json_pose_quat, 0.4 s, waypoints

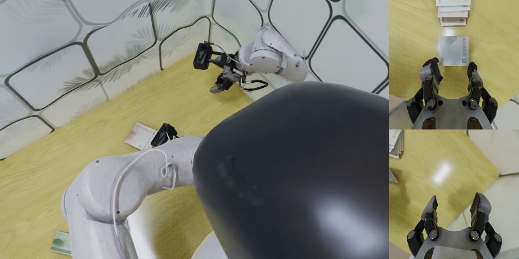R 509 -250 97, 38 34 -86, 67 -74 0, 83. L 363 -43 66, 38 20 -90, 46 -89 -1, 63. Camera 114 87 1049, 29 -19 -94, -55 -84 0
{"right": {"position": [0.509, -0.250, 0.097], "rotation": [0.092, -0.901, -0.346, -0.246], "gripper": 0.083}, "left": {"position": [0.363, -0.043, 0.066], "rotation": [0.055, -0.949, -0.228, -0.212], "gripper": 0.063}}

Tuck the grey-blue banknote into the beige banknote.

{"right": {"rotation": [0.092, -0.901, -0.346, -0.245], "gripper": 0.084}, "left": {"position": [0.369, -0.040, 0.059], "rotation": [0.055, -0.948, -0.232, -0.211], "gripper": 0.058}}
